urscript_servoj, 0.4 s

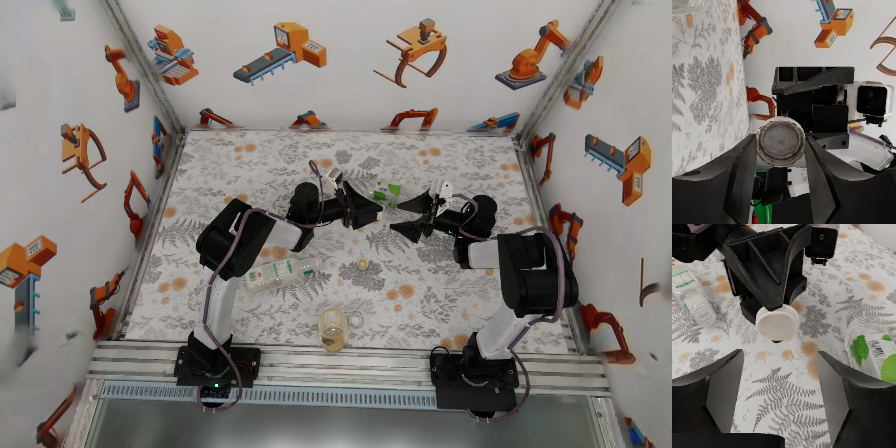R joints 4 101 34 68 -69 3, 347 -129 139, 31 95 -1, 95 -31 -3, 61. L joints -32 124 59 62 42 -87, 362 -74 132, 31 -95 -2, 3 -1 100, 39. Camera -135 6 942, 49 2 -87, 3 -100 -1
servoj([0.0625, 1.7634, 0.5896, 1.1879, -1.2013, 0.0521]) # right
rq_move(93) # right
servoj([-0.5510, 2.1615, 1.0372, 1.0748, 0.7306, -1.5228]) # left
rq_move(152) # left

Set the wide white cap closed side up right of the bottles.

servoj([0.1674, 1.7930, 0.6300, 1.1773, -1.0886, 0.0511]) # right
rq_move(167) # left
